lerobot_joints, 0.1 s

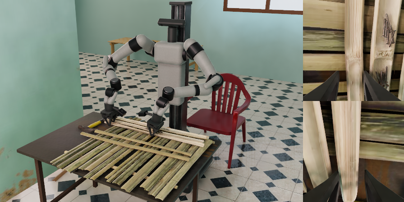R joints -28 54 -48 -118 -33 47 -80, 400 -209 31, -7 0 -100, 100 -6 -7, 33. L joints -26 43 -46 -115 -24 44 -76, 418 86 36, -8 -25 -97, -100 5 7, 34. Camera 1899 820 831, -84 -42 -34, -45 89 0
{"right_j1.pos": -27.7, "right_j2.pos": 54.0, "right_j3.pos": -47.9, "right_j4.pos": -118.0, "right_j5.pos": -32.6, "right_j6.pos": 47.4, "right_j7.pos": -80.1, "right_grip.pos": 37, "left_j1.pos": -26.4, "left_j2.pos": 43.1, "left_j3.pos": -45.7, "left_j4.pos": -115.0, "left_j5.pos": -23.8, "left_j6.pos": 44.3, "left_j7.pos": -75.5, "left_grip.pos": 37}

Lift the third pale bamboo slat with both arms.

{"right_j1.pos": -27.6, "right_j2.pos": 54.2, "right_j3.pos": -48.3, "right_j4.pos": -118.0, "right_j5.pos": -31.6, "right_j6.pos": 47.7, "right_j7.pos": -78.8, "right_grip.pos": 38, "left_j1.pos": -26.4, "left_j2.pos": 43.3, "left_j3.pos": -46.1, "left_j4.pos": -115.3, "left_j5.pos": -24.3, "left_j6.pos": 44.6, "left_j7.pos": -75.2, "left_grip.pos": 38}
